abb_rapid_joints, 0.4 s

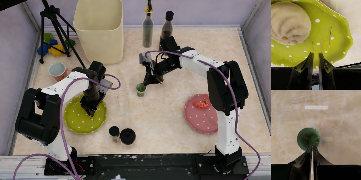R joints 25 120 86 -34 -54 -54, 352 -6 81, -15 83 -53, 99 9 -14, 1. L joints -20 94 57 -54 0 9, 221 231 49, -1 0 -100, -48 -88 0, 7. Camera -159 30 953, 48 1 -88, -1 -100 -1
T_ROB_R: MoveAbsJ [24.8,119.7,86.5,-34.1,-54.4,-54.2], vmax, fine, tool0;
T_ROB_R: g_MoveTo 0.6;
T_ROB_L: MoveAbsJ [-20.3,93.9,57.2,-53.8,-0.4,8.7], vmax, fine, tool0;
T_ROB_L: g_MoveTo 7.4;

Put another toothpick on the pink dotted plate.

T_ROB_R: MoveAbsJ [25.8,114.2,92.4,-43.6,-53.1,-51.7], vmax, fine, tool0;
T_ROB_R: g_MoveTo 0.0;
T_ROB_L: MoveAbsJ [-25.9,89.4,66.4,-51.9,11.5,28.7], vmax, fine, tool0;
T_ROB_L: g_MoveTo 12.9;
